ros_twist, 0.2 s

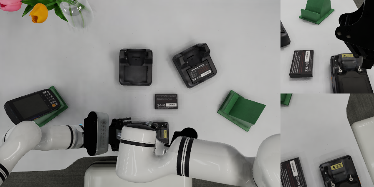R 248 -25 84, -2 -8 -100, -95 31 0, 0. L 263 19 39, -2 -72 -70, -100 3 0, 0. Camera 296 -4 878, 10 -1 -99, -3 -100 0

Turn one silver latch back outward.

right_twist: {linear: {x: -0.019, y: -0.085, z: -0.128}, angular: {x: 0.00, y: 0.00, z: 0.00}}
right_gripper: {position: 0.000}
left_twist: {linear: {x: 0.000, y: -0.004, z: 0.003}, angular: {x: 0.00, y: 0.00, z: 0.00}}
left_gripper: {position: 0.000}
